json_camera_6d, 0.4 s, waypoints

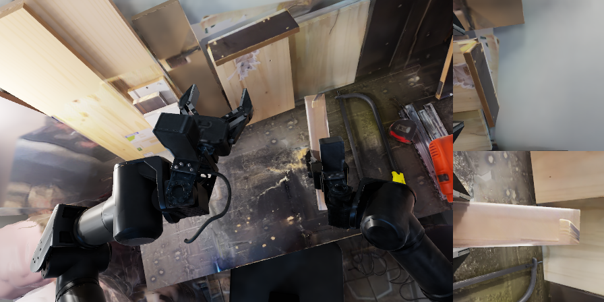R 269 9 712, 14 -51 85, 96 -13 -24, 52. L -10 -114 470, 23 -91 35, 96 14 -25, 90. Camera 852, -22 -20 -96
{"right": {"position": [0.269, 0.009, 0.712], "rotation": [-0.234, -0.848, -0.475, 0.961, -0.130, -0.242], "gripper": 0.052}, "left": {"position": [-0.010, -0.114, 0.470], "rotation": [-0.177, -0.397, -0.901, 0.957, 0.143, -0.251], "gripper": 0.090}}

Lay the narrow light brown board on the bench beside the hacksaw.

{"right": {"position": [0.299, 0.022, 0.758], "rotation": [-0.227, -0.935, -0.273, 0.964, -0.176, -0.198], "gripper": 0.011}, "left": {"position": [-0.010, -0.114, 0.470], "rotation": [-0.175, -0.398, -0.901, 0.957, 0.145, -0.250], "gripper": 0.090}}
